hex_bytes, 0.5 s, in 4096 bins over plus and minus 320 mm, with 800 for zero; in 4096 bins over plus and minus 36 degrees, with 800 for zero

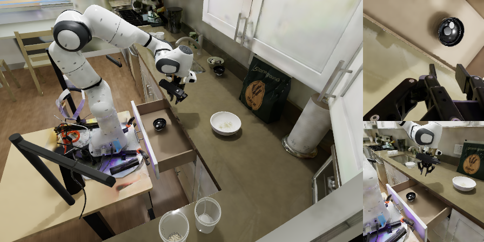R -43 707 927, -19 97 14, -82 -24 53, 33. Camera 1013, 0 69 73, 100 0 0

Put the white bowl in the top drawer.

75035E69584067FE399CC
